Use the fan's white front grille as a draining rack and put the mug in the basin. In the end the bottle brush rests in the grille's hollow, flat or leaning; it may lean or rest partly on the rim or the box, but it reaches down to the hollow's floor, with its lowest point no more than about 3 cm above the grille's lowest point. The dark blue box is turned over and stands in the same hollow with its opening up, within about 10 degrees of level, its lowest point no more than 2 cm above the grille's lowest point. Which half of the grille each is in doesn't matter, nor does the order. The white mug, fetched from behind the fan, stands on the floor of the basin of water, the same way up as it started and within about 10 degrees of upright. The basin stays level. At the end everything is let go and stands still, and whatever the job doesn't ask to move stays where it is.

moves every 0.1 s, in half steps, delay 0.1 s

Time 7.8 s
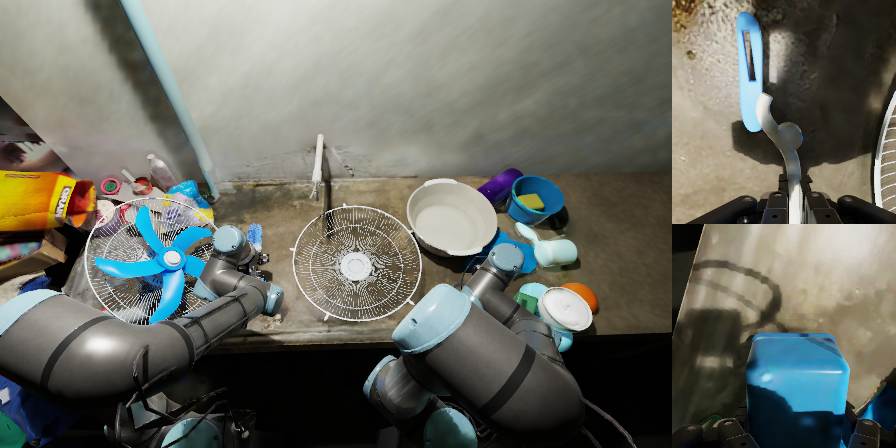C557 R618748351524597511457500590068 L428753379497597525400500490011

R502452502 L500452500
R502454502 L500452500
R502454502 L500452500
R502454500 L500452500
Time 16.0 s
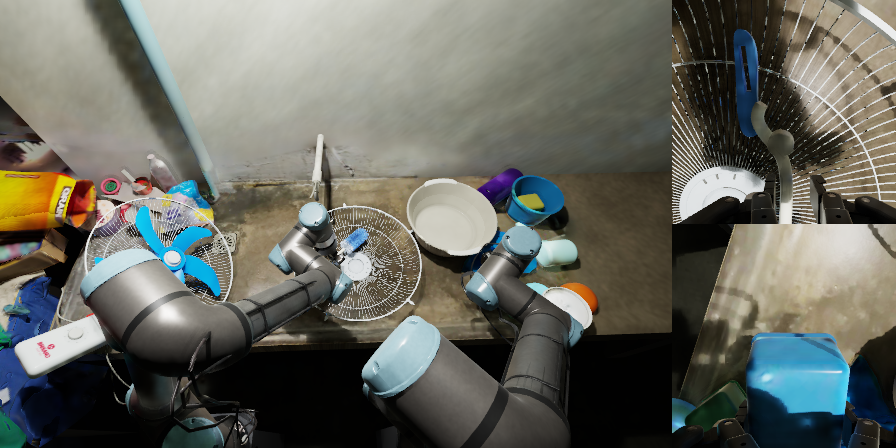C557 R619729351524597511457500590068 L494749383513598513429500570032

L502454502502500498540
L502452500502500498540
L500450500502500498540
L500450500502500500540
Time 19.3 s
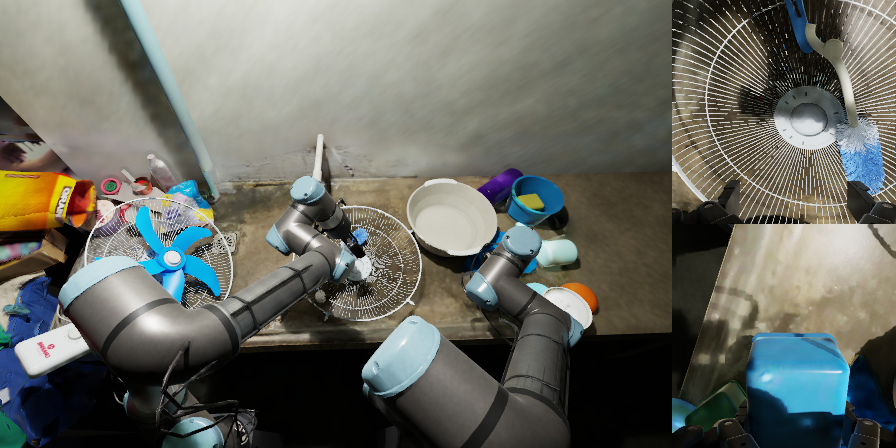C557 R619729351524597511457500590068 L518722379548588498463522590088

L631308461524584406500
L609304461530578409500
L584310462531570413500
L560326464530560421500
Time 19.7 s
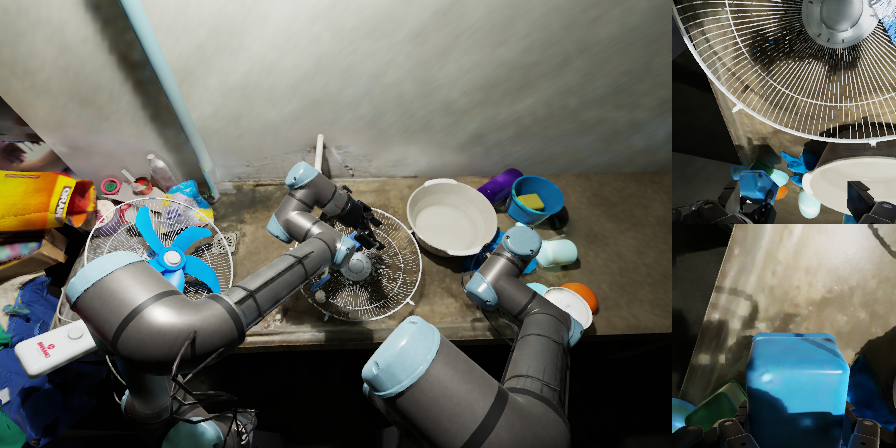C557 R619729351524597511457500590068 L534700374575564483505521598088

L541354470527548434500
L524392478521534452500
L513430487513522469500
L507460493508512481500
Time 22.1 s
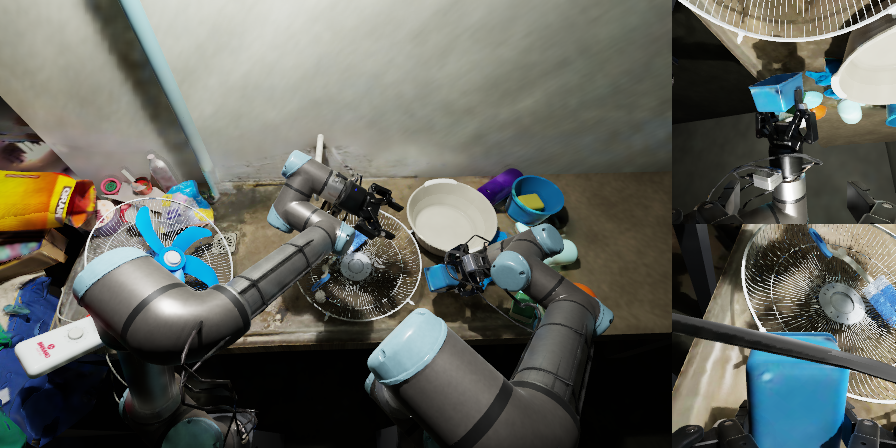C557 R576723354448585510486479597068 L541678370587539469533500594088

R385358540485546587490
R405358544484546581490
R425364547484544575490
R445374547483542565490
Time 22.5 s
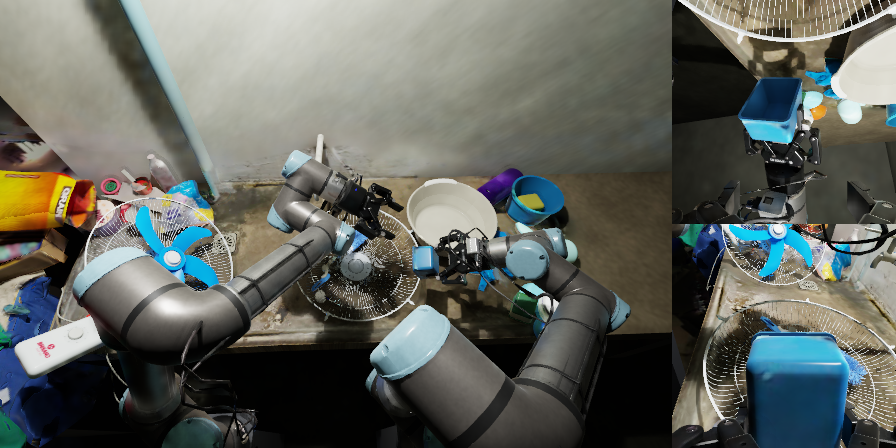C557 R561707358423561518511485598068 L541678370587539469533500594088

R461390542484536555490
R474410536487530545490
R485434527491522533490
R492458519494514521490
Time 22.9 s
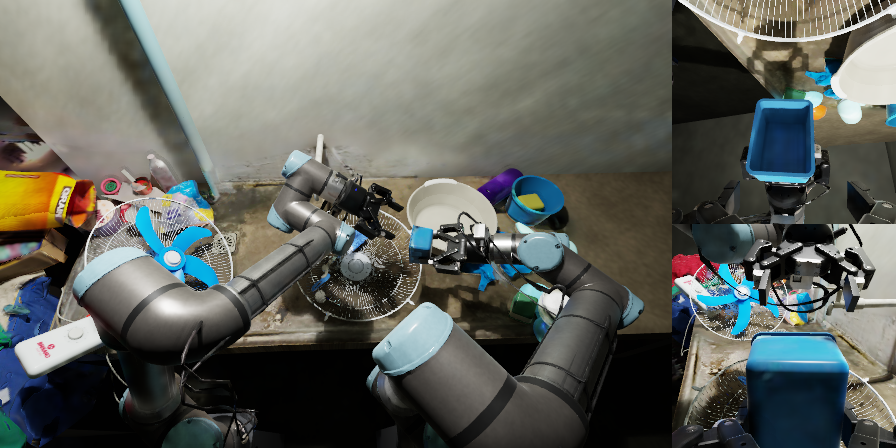C557 R555693363414543528529496596068 L541678370587539469533500594088

R497476512497508512490
R499488506497504506490
R500494504
hold
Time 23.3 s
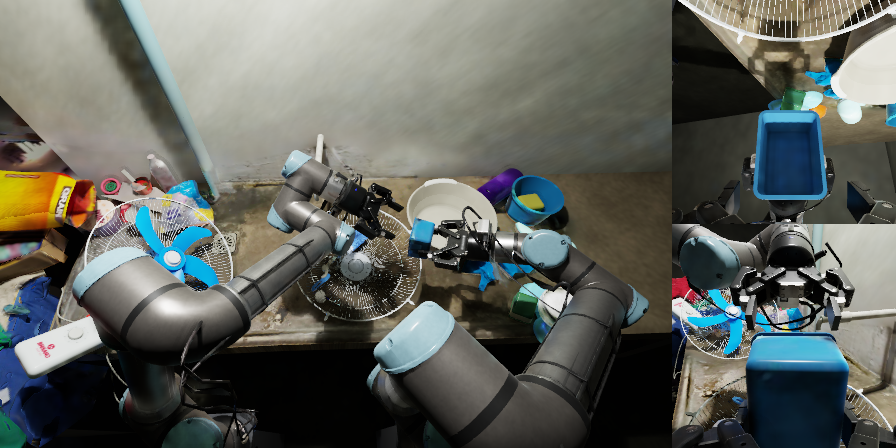C557 R554689365413538531533500594068 L541678370587539469533500594088

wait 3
L504504498
L510508497
L515512495
L517516494
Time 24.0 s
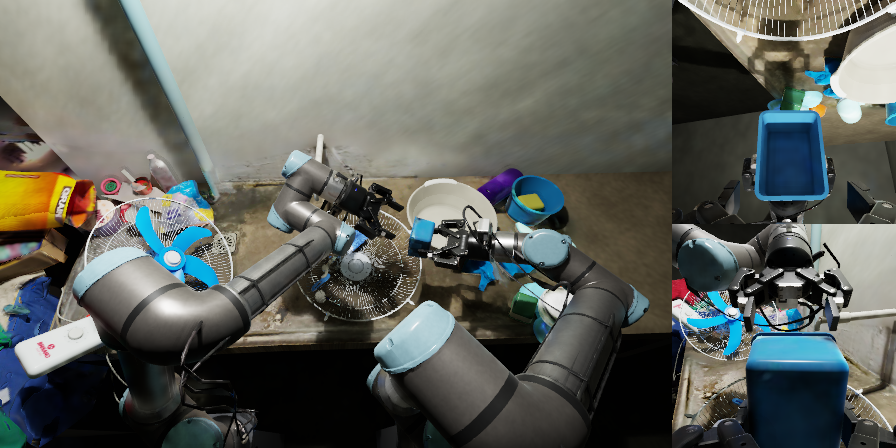C557 R554689365413538531533500594068 L541677370587539470533499594088

L523520492
L527522489
L531524487
L535524488
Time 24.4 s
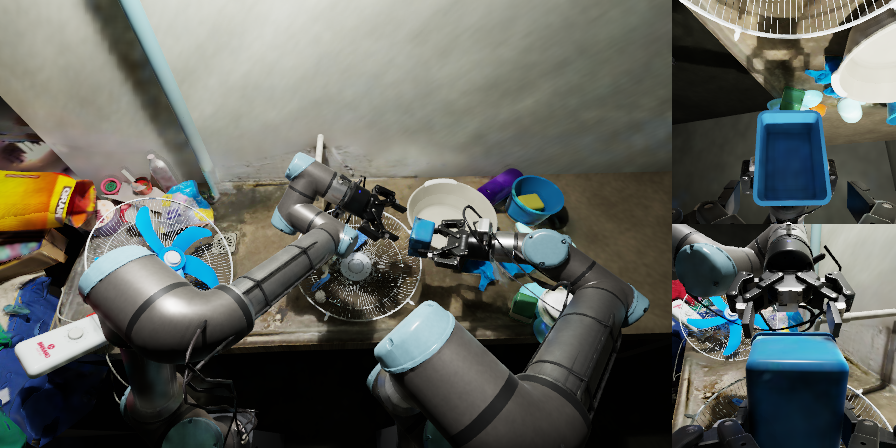C557 R554689365413537531533500594068 L544679369587539470533499594088

L535524488
L538524486
L538524486
L538524486
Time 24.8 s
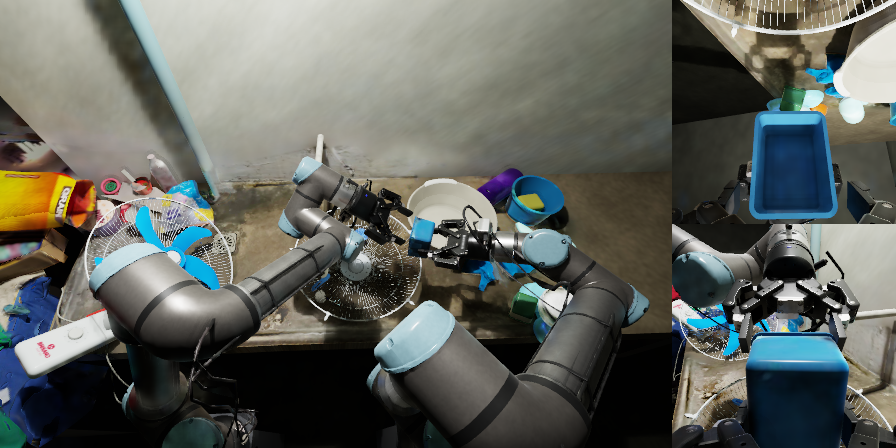C557 R554689365413537531533500594068 L548681367587539470533499594088

L531522487
L527520491
L521516492
L517514494
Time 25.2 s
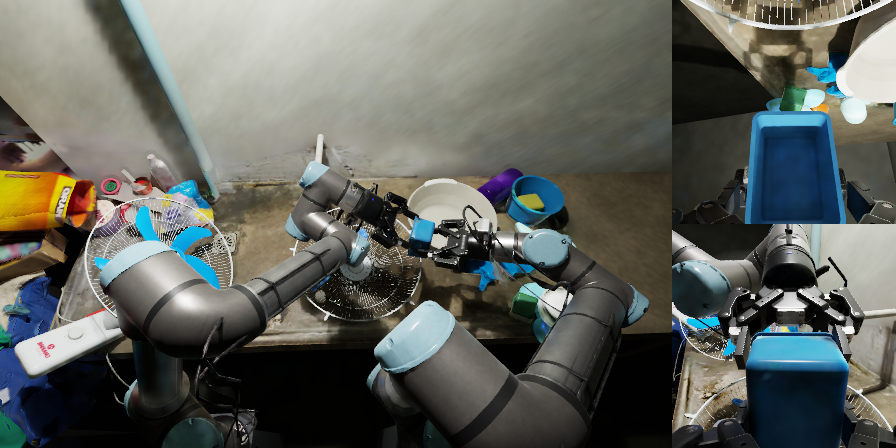C557 R554689365413537531533500594068 L552682366587539470533499594088

L513512495498500502460
L510510497498500502460
L506508497498500502460
L504508498
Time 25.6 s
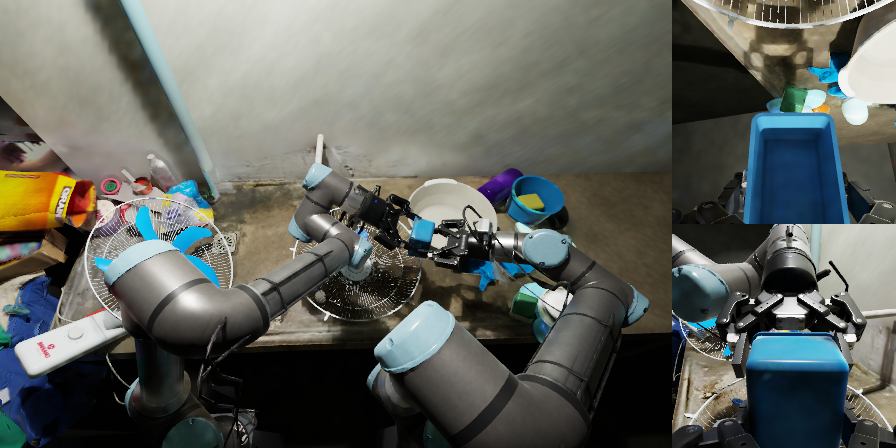C557 R554689365413538531533500594068 L554683365587539470533500594081

L504506498500502500460
L504506498500502500460
L502506498500502500460
L502506498
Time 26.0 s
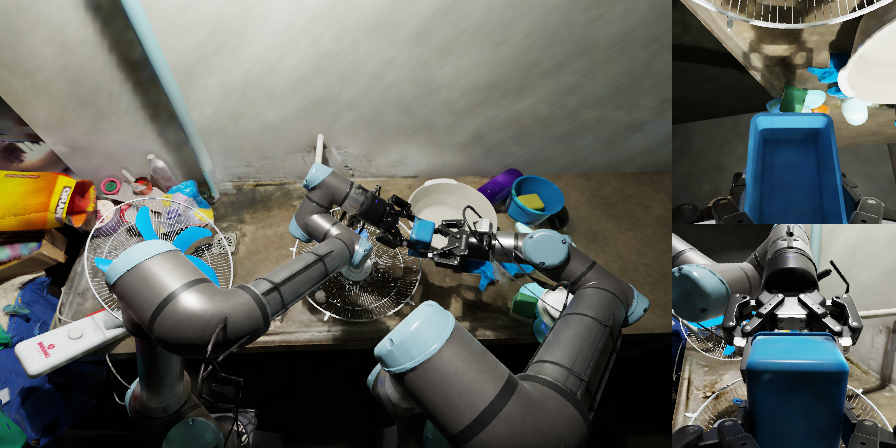C557 R554689365413538531533500594068 L554683365587539470533500594074

R500500500500502500519 L502506498
R500500500500502500519 L502506498
R500500500500502500519 L502506498
R500500500500500500519 L502506498
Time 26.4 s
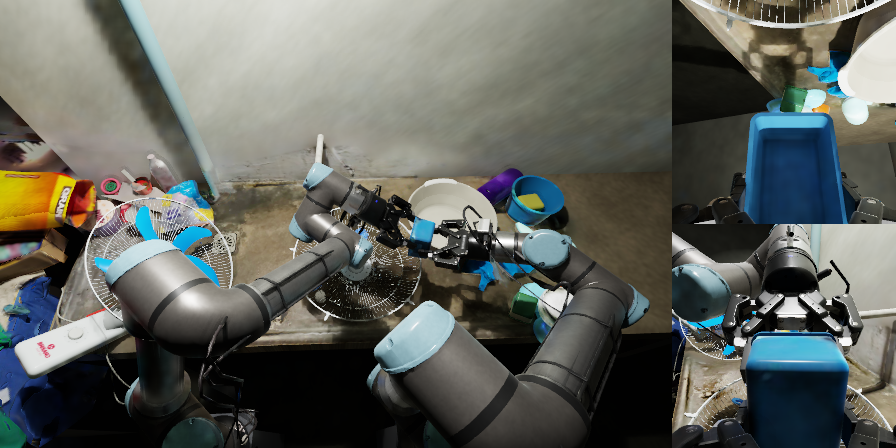C557 R554689365413538531534500594068 L554683365587539469534499594074

R500500500500500500519 L502506498
R500500500500500500505 L500504498
R508492497 L494496501
R515486493 L485488505
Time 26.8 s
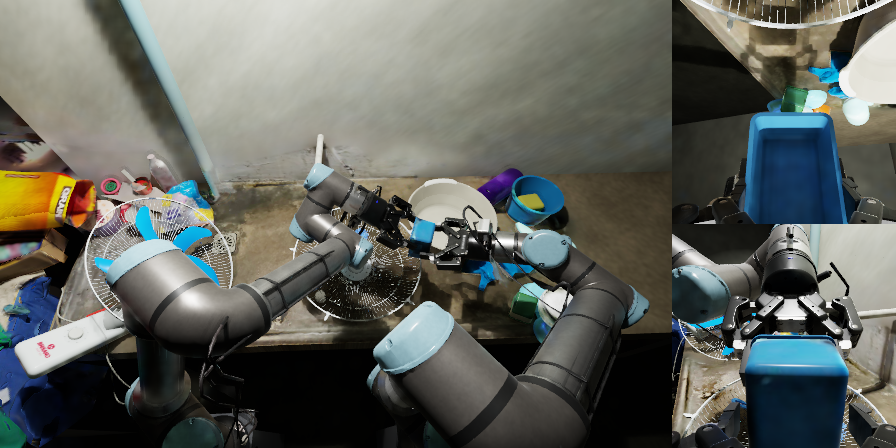C557 R554689365413538531534500594087 L554684365587539469534500594074

R523478490 L477480508
R527474491 L471472511
R531472489 L469466513
R531470489 L467464513
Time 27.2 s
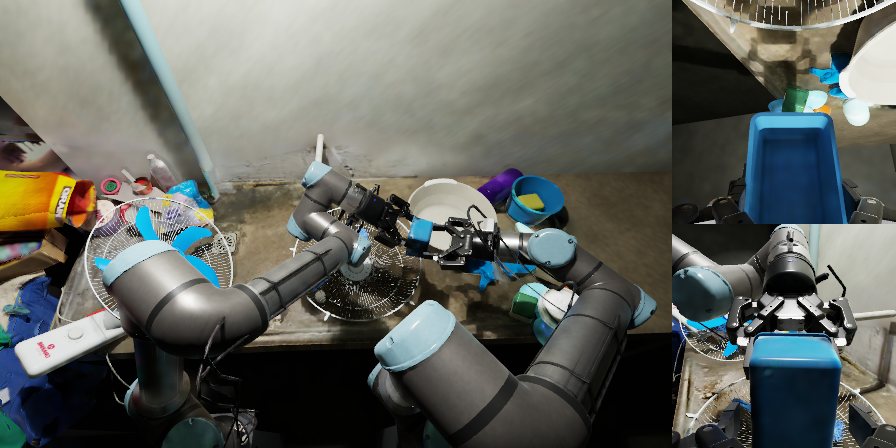C557 R557687364413538532534500594087 L552683366586539469534500594074

R533470489 L467464513
R533470489 L467462513
R525476491 L473470509
R517484494 L481478506
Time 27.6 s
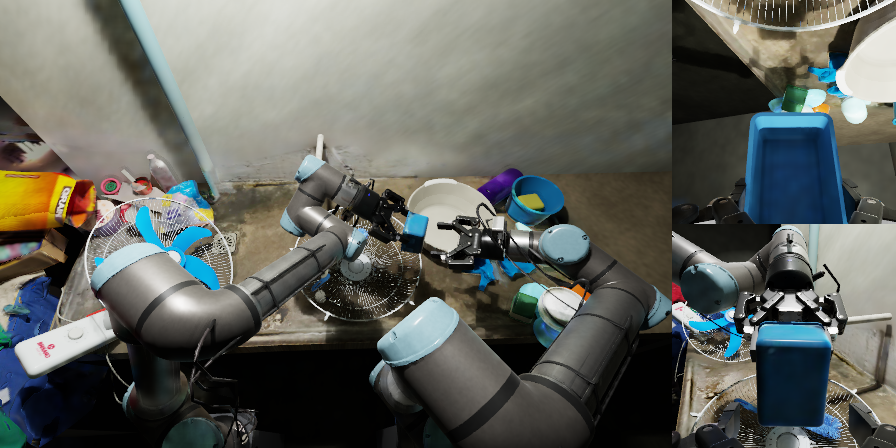C557 R560683363413538532534500594087 L548679367586539469534500594074

R510492497 L488486503
R506496499 L494490501
L496492502
L496494502
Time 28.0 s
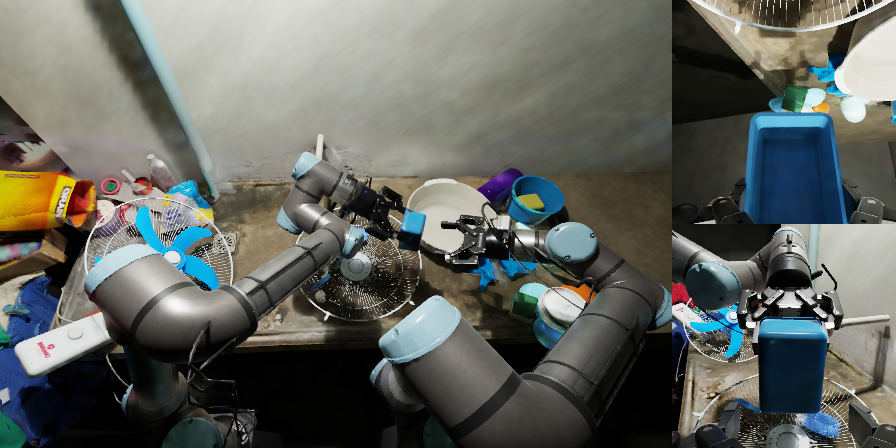C557 R562682362413538532534500594087 L547678368586539469534500594074

L498494502
L498494500
L498494500
L498494500
L498494500
L498494500
L498496500
L498496500
hold
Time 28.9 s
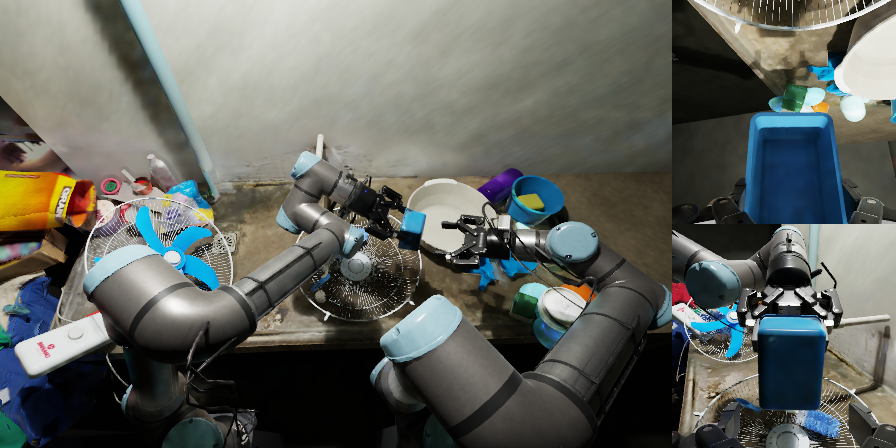C557 R562682362413538531534500594087 L547677368587539469534500594074

hold
R525498507500504500500
R596492520500516500500
R702486531500532500500
R821484527500550500500
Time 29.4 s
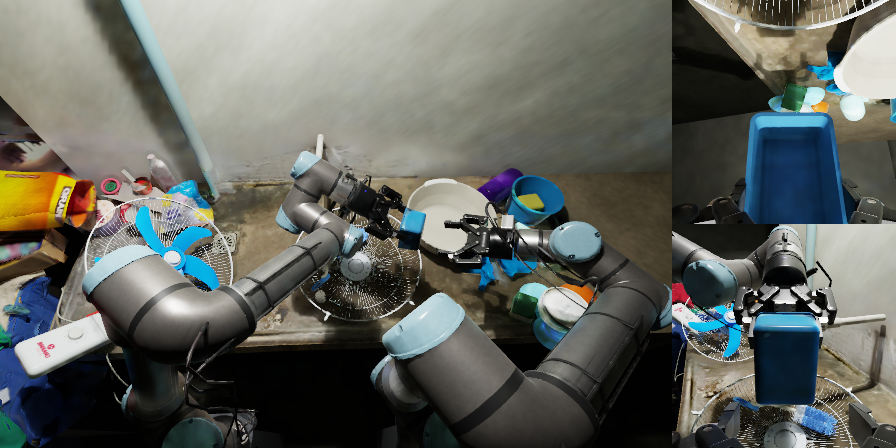C557 R566681363414538533536500593087 L547677368587539469534500594074

R786486519500544500500
R718492508500534500500
R775496480500542500500
R711498478500532500500
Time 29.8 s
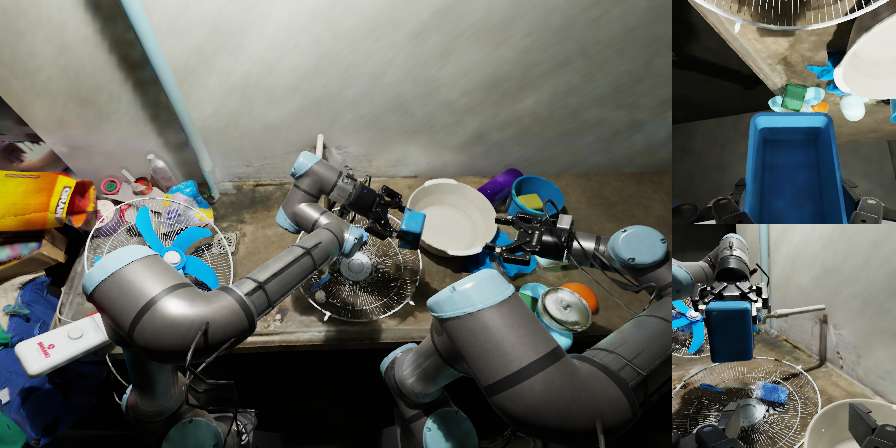C557 R599680366421538548552500585087 L546677368587539469534500594074

R810504439500548500500
R745504445500538500500
R814512400500548500500
R740512414500538500500
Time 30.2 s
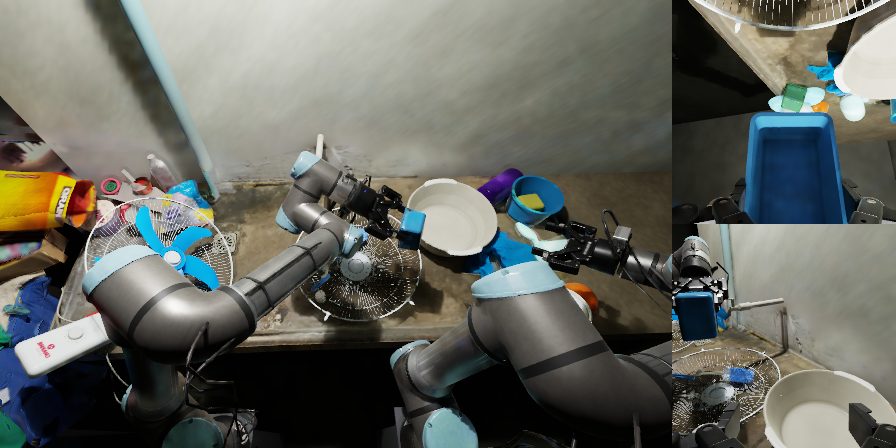C557 R630680362430538561565500576087 L546677368587539469534500594074

R776520374500544500500
R704516398500532500500
R712520379500536502500
R672518389500530502500
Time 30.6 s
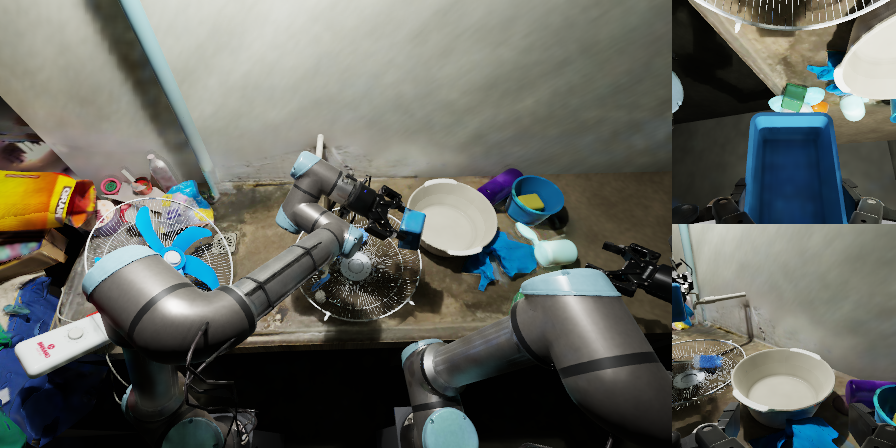C557 R661681349441538572577500564087 L546677368587539469534500594074

R625514416500522500500
R580510444500514500500
R543506468500508500500
R522504484
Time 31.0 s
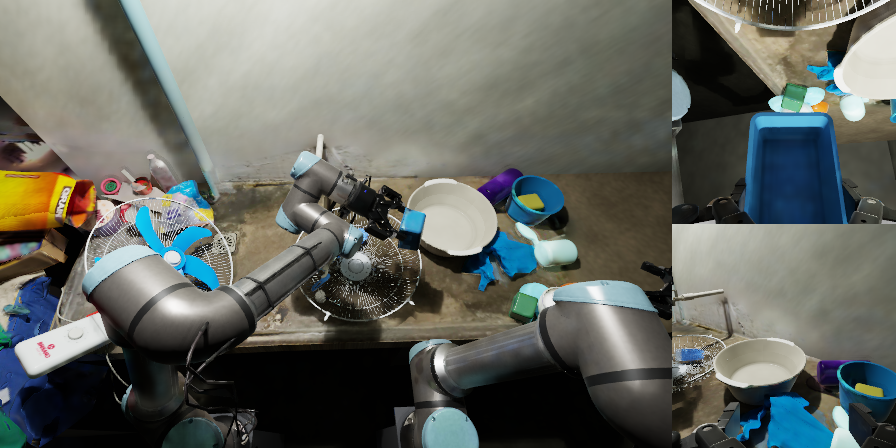C557 R678683339449538577583500555087 L546677368587539469534500594074

R511502493
R504500496
hold
hold
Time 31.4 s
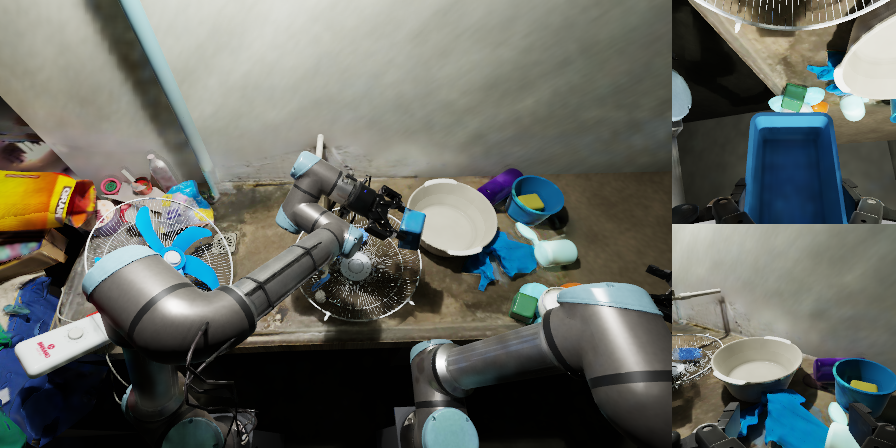C557 R680684337450538578584500554087 L546677368587539469534500594074

hold
L502506502498498504490
L509522509495496510490
L518546518492492521490
L529576527486488535490
L535608534483482550490
L537636536479478566490
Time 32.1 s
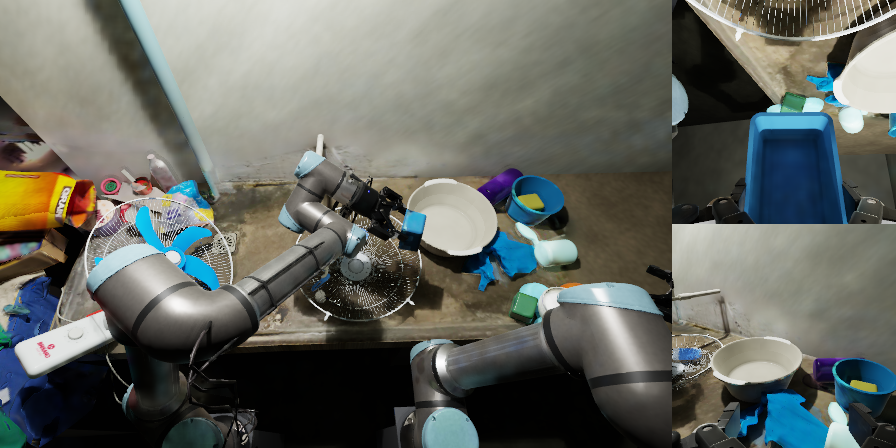C557 R680683337450538578584500554087 L548681370584545470531505595074

L531662535478476580490
L517680530478474592490
L498690522479474602490
L476690514485474609490
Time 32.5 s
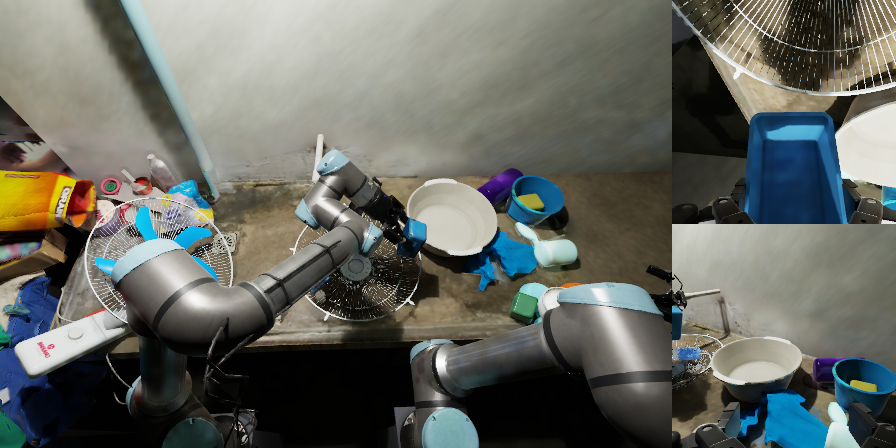C557 R680683337450538578584500554087 L552700374570566473517522596074

L453682505490478616490
L432664499496482618490
L412640497502486619490
L400612496508492617490
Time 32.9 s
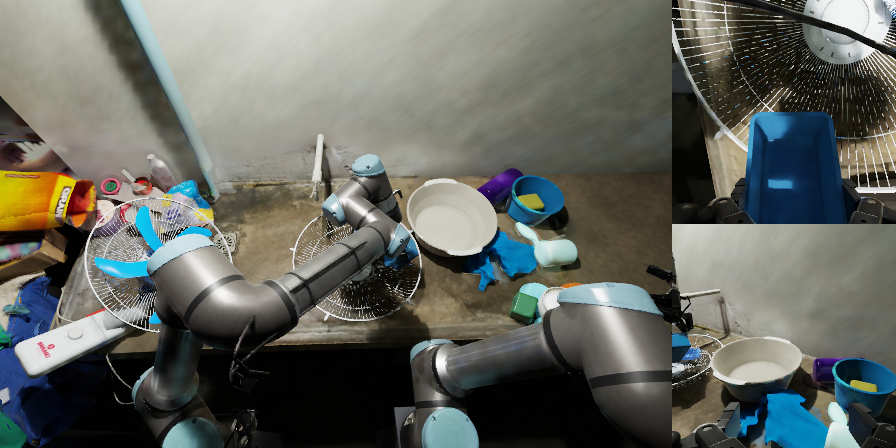C557 R680683337450538578584500554087 L548722375535590474495530595074

L394582499515496612490
L393554501519502607490
L401528506522506597490
L411508509521510585490
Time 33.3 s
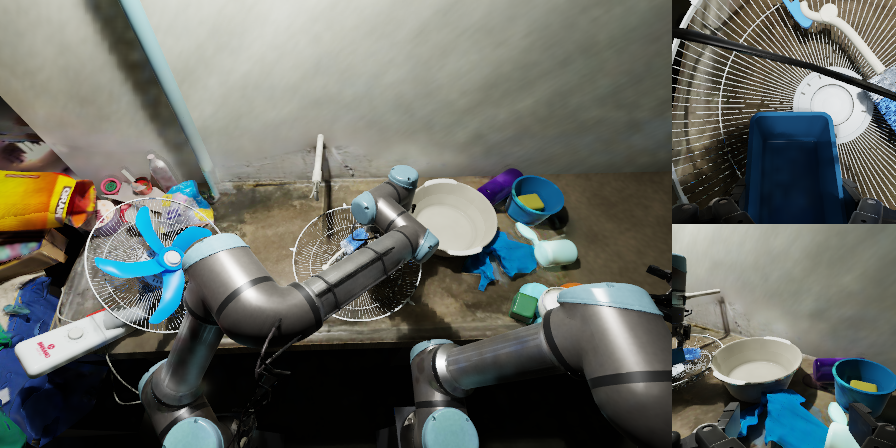C557 R680683337450538578584500554087 L536734375490597478480519596074

L426494513521512573490
L442488514518512558490
L461486512514510542490
L475490507509506527490
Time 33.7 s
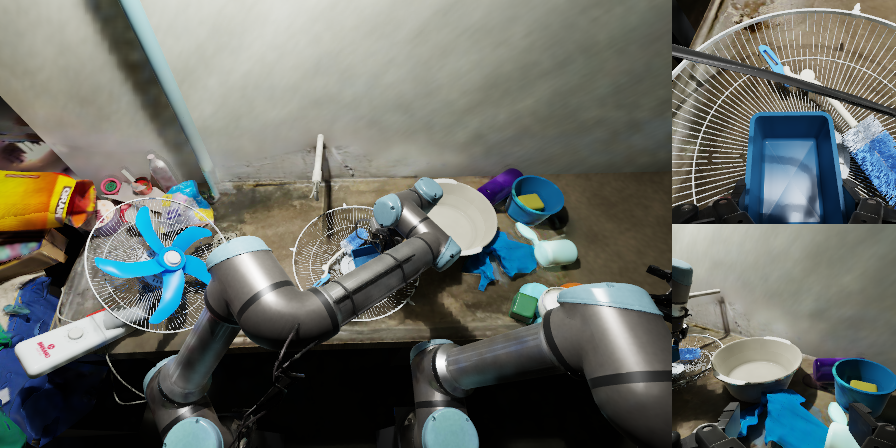C557 R680683337450538578584500554087 L526735376459590487480505598074

L487494505505504515490
L494496501501502508490
hold
hold
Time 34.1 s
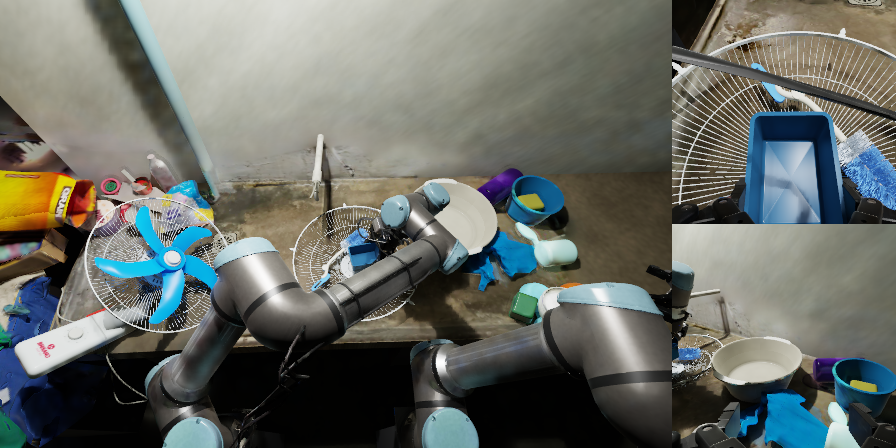C557 R680683337450538578584500554087 L524733377451587491482500598074

hold
hold
hold
hold
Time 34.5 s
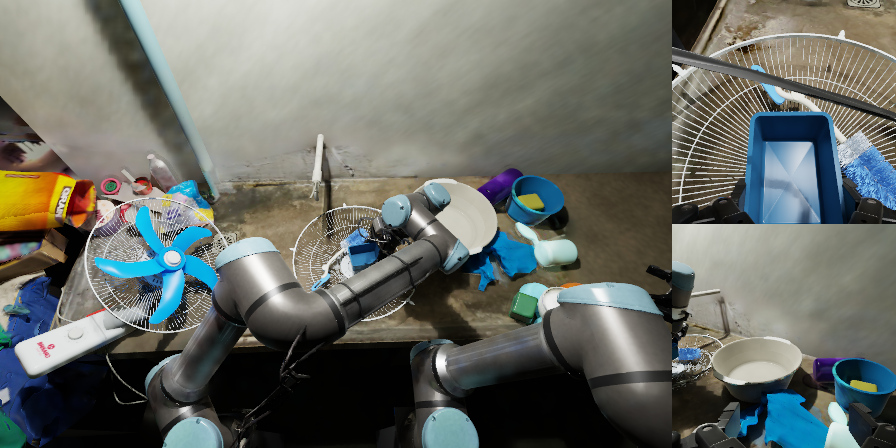C557 R680683337450538578584500554087 L524733377450586491482500598074

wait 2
L498510500
L496520500
L496530500
L496538500
L498542500
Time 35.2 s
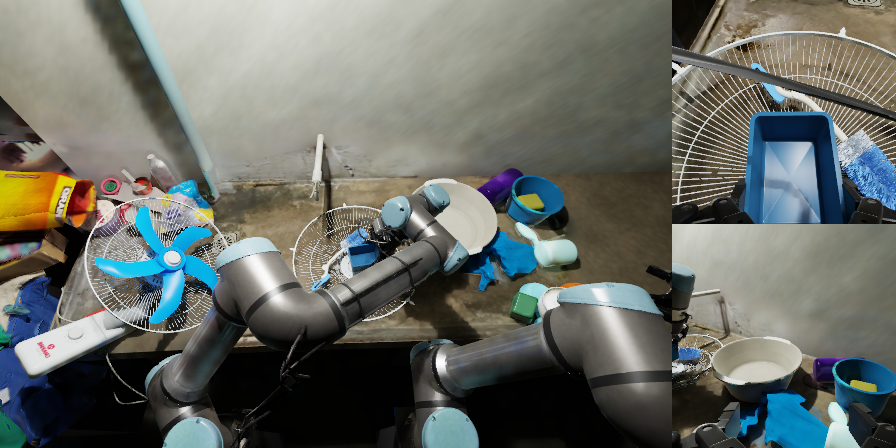C557 R680683337450538578584500554087 L524735377450586491482500598074

L498544500
L498544500
L498544500
L498544500
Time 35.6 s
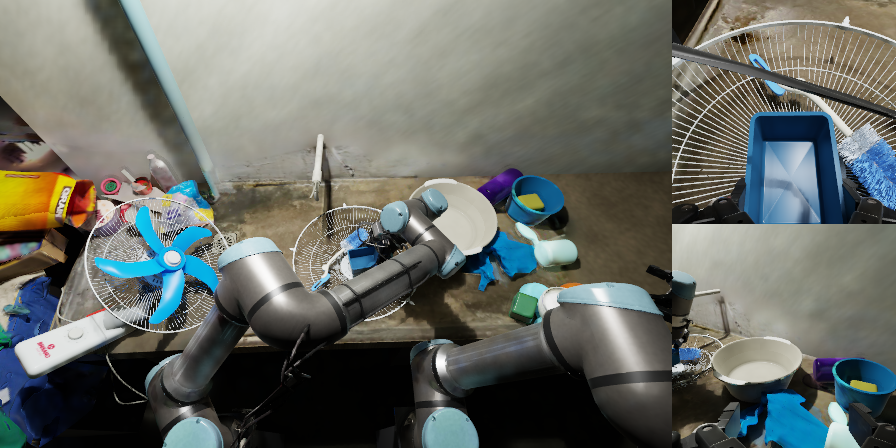C557 R680683337450538578584500554087 L524740377450586491482500598074

L498544500
L498538502
L498532502
L498526502
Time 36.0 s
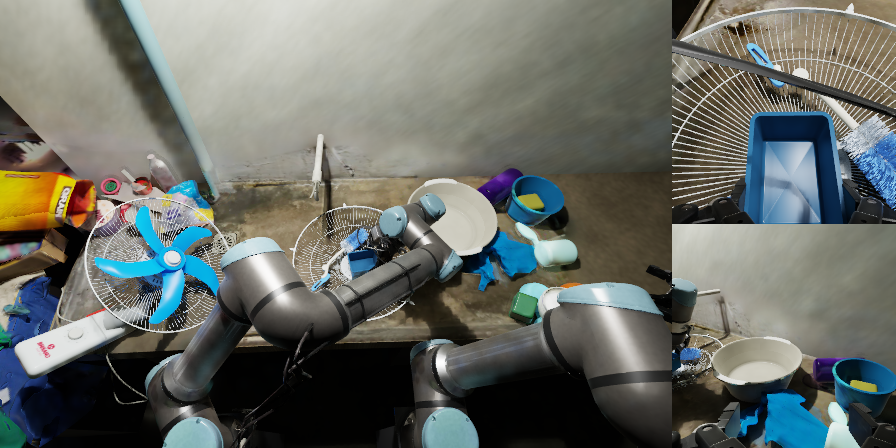C557 R680683337450538578584500554087 L524745377450586491482500598074

L498520500
L498516500500500500514
L498514500500500500514
L498510500500500500514
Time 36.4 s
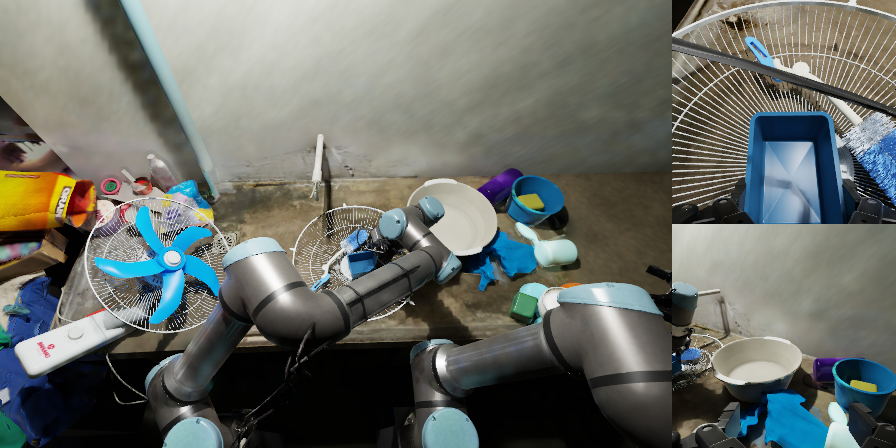C557 R680683337450538578584500554087 L524747377450586491482500598074

L498506500500500500514
L498504500500500500511
hold
L498492500
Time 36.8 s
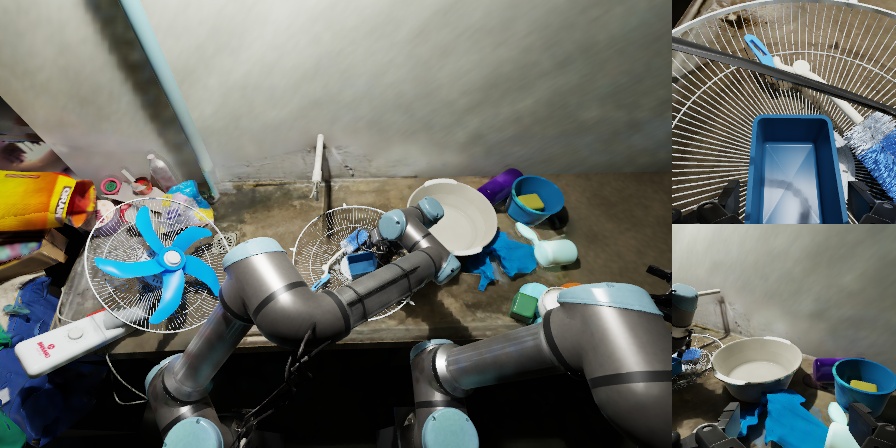C557 R680683337450538578584500554087 L523748377450586491482500598088

L500482500
L500472500
L500464500
L502456502
L502454502
L500454502
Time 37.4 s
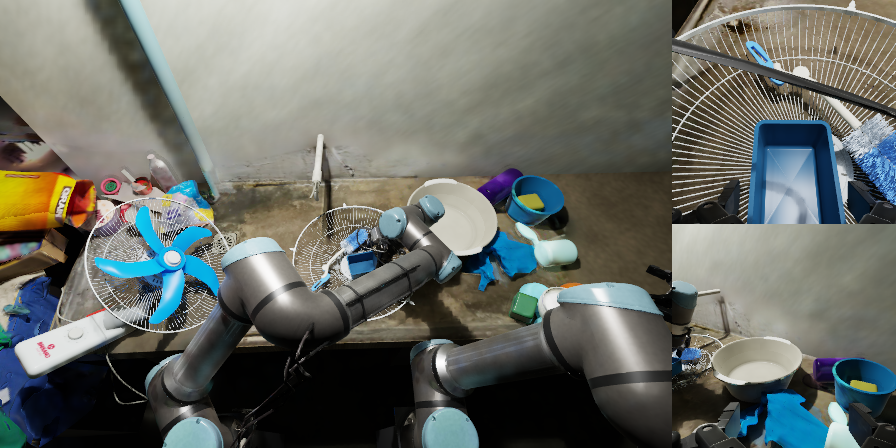C557 R680683337450538578584500554087 L523745377450586491482500598088

L500454502
L500452502500500498460
L500450502500500498460
L502448500500500498460
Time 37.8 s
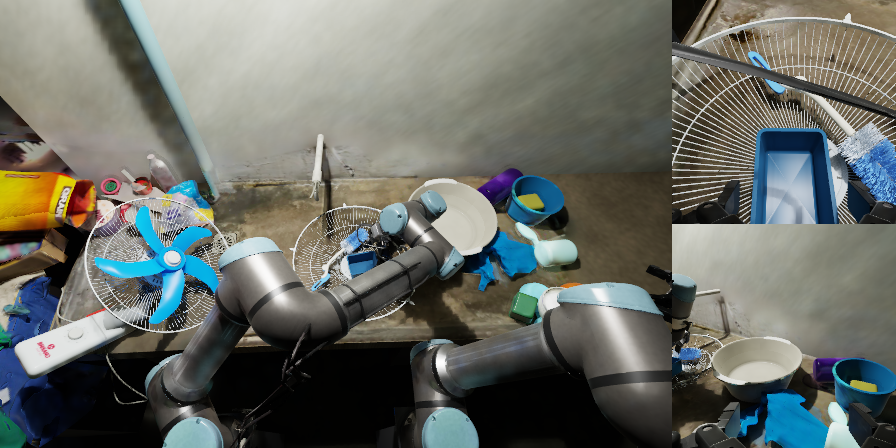C557 R680683337450538578584500554087 L523741377450586491482500598088

L502448500
L502458500500500498466
L502470500500500498480
L502480500500500500492
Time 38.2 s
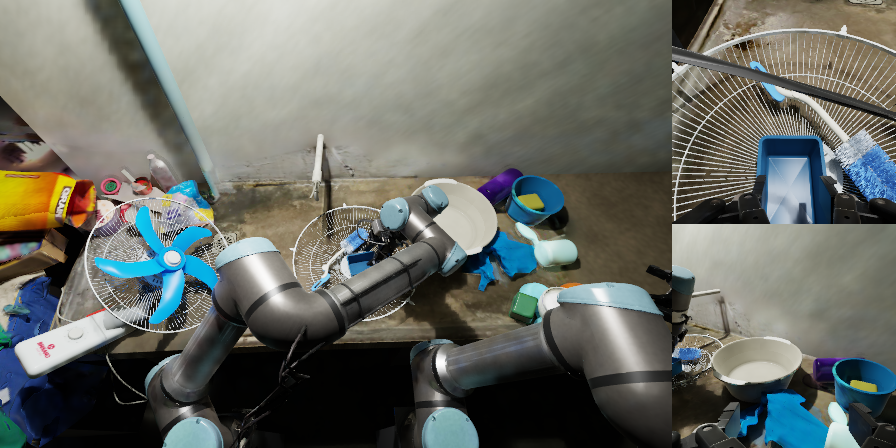C557 R680683337450538578584500554087 L523736377450586491482500598048

L502486500500500500492
L500490500
L500492500
L500494500
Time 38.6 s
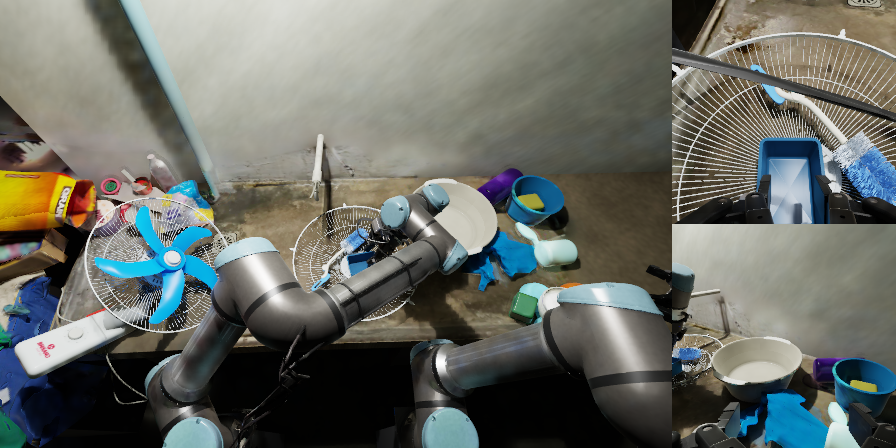C557 R680683337450538578584500554087 L523734377450586491482501598040

L502494500
L502494500
L502494500
L502496500
L502496500
L502496500
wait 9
L478476504502496498500
L421416510503484492500
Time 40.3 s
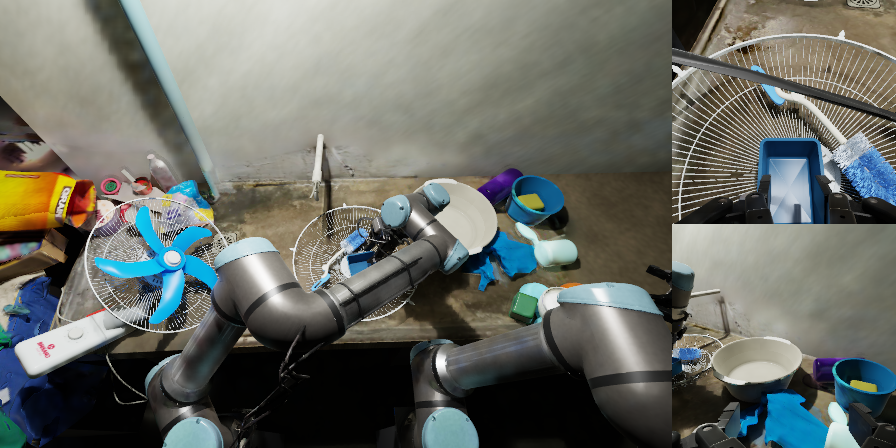C557 R680683337450538578584500554087 L523733377450586491482500598040

L340340508506468484500
L349354506503470486500
L288306492506460483500
L334354489503470486500
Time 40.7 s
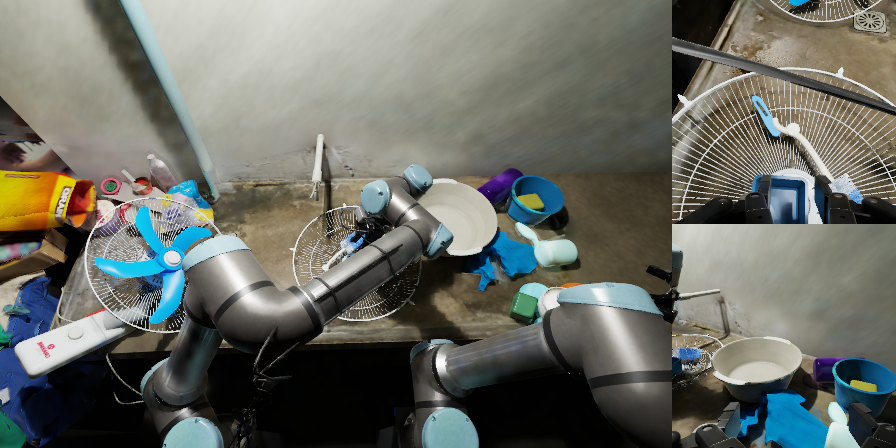C557 R680683337450538578584500554087 L510719378456589488473500596040

L292328468506462483500
L342372470505472486500
L324366456506468484500
L346388454505472488500
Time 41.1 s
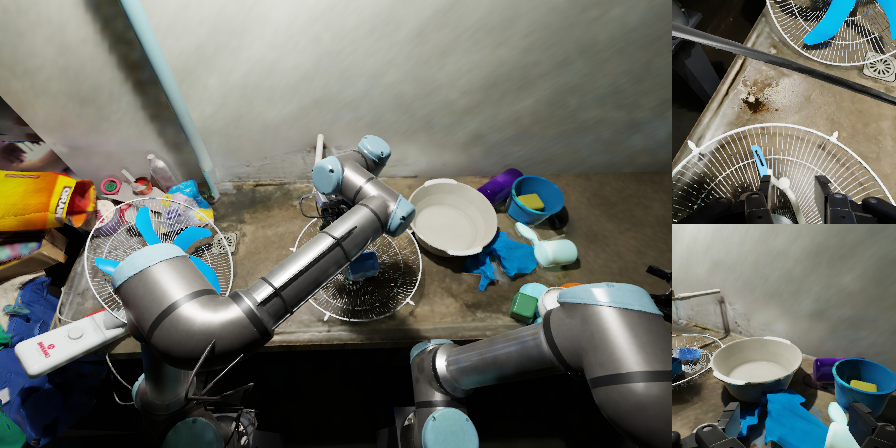C557 R680683337450538578584500554087 L488699376464592484460500592040

L383418462503478490500
L424448474503486494500
L457474484500492498500
L479488492
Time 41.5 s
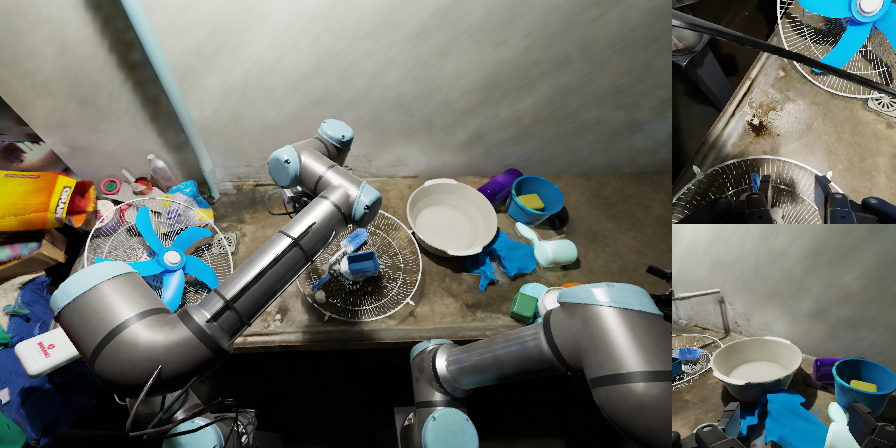C557 R680683337450538578584500554087 L473688371469594483451500587040

L488496495
L494500497
hold
hold
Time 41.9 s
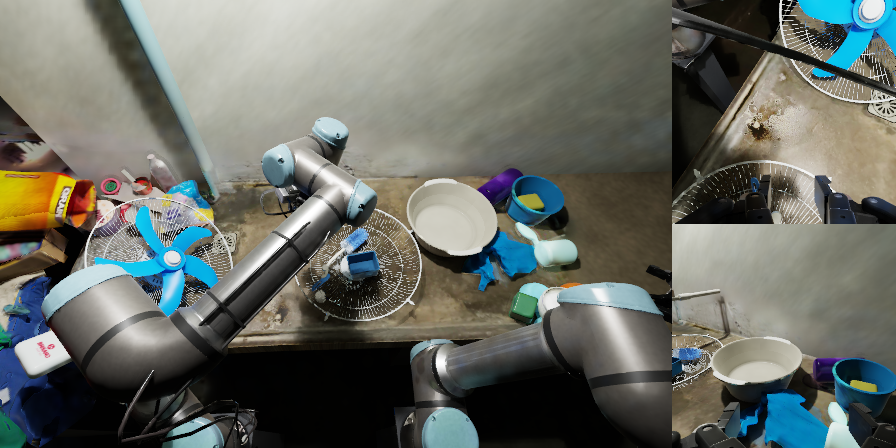C557 R680683337450538578584500554087 L471687371470594482450500587040

hold
L491500509500496498500
L473496531503490494500
L439490568505478490500
L398480610510466485500
L346472649514452479500
L289462677521440474500
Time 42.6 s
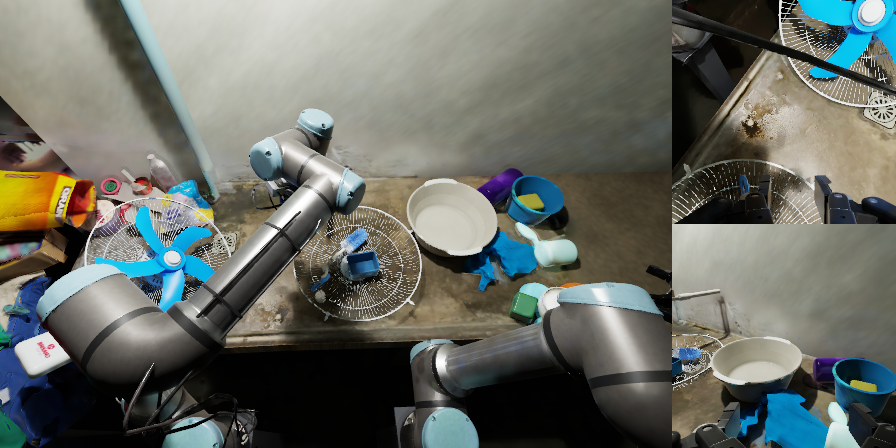C557 R680683337450538578584500554087 L465686377474595482443501582040

L320470644518452480500
L275462650522444478500
L328472607516460486500
L273464617522450482500
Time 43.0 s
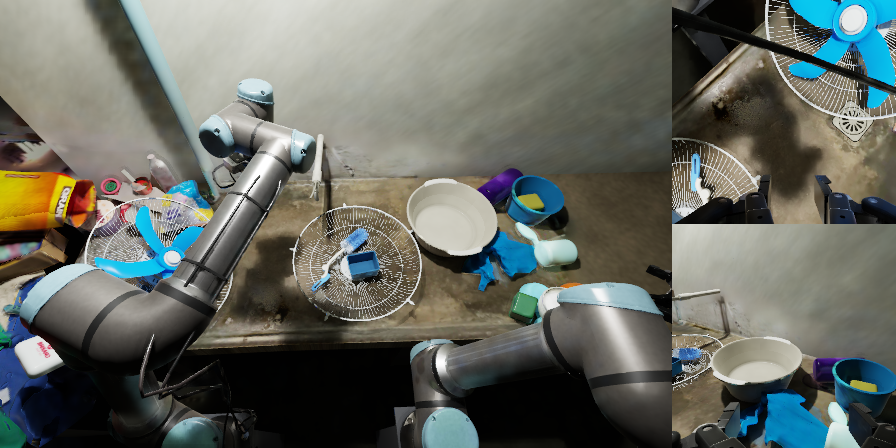C557 R680683337450538578584500554087 L442682396487598485426501568040

L322472586517462488500
L255464595524452484500
L308472571517464490500
L241462572523454488500
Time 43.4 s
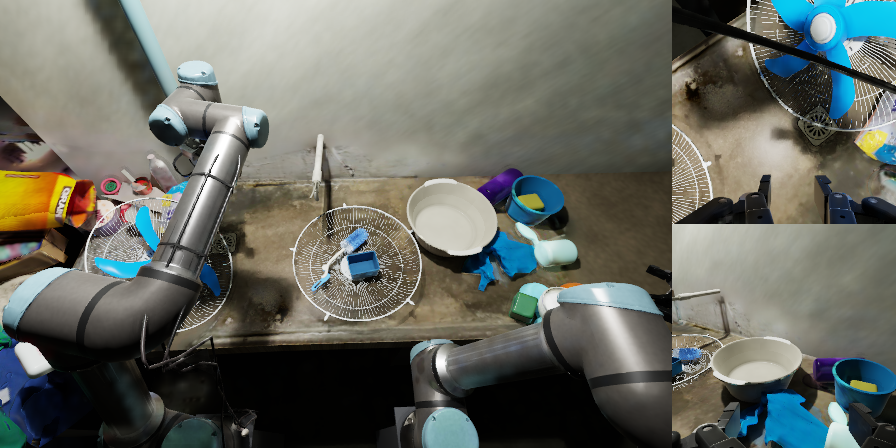C557 R680683337450538578584500554087 L417678408496600491415501553040

L298472552519464492500
L238462545523456490500
L296472529519466494500
L247464520523460494500
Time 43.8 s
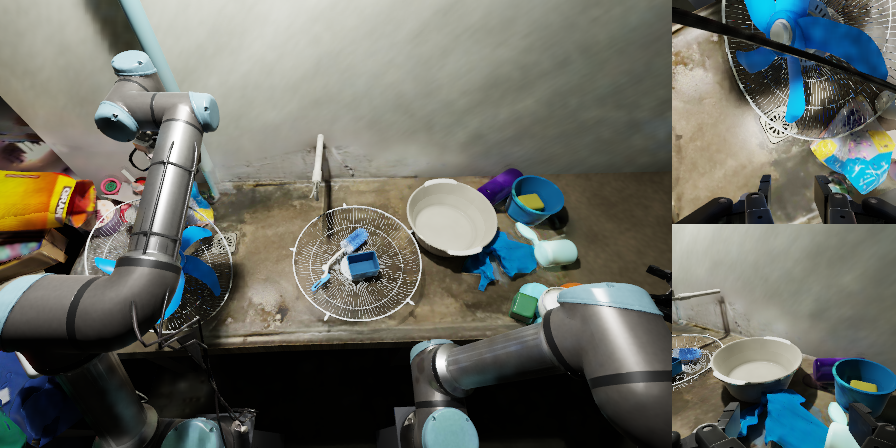C557 R680683337450538578584500554087 L389674415501600500407501537040

L218460503525456495500
L269468498521464496500
L262466486521464496500
L287470478518468498500
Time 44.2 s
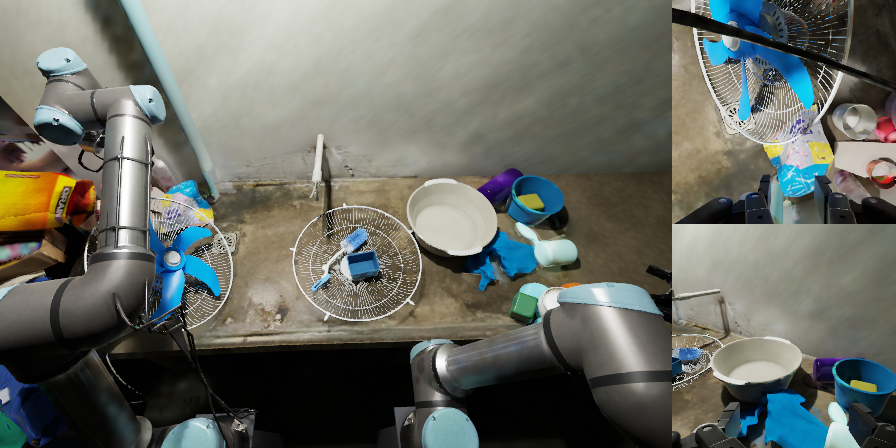C557 R680683337450538578584500554087 L359669416503600509402501521040

L325474478516474500500
L377482483512482499500
L425490490508488501500
L460496496504494500500
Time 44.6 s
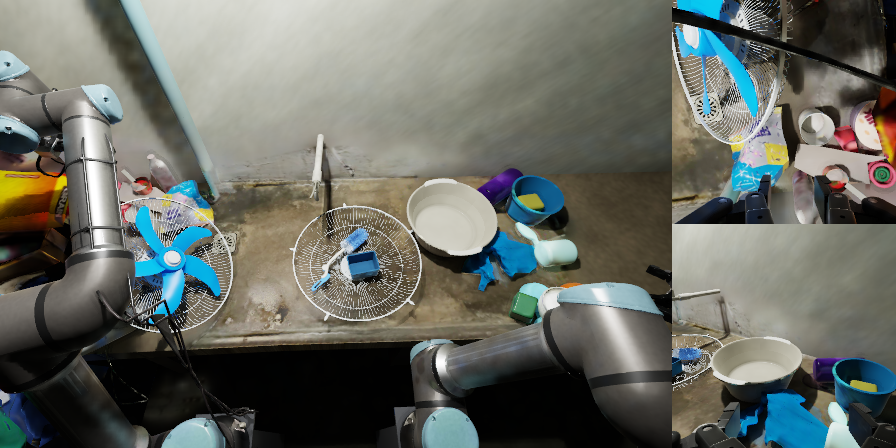C557 R680683337450538578584500554087 L338666414502599516400500510040

L480498500
L490500501
L496500504
hold
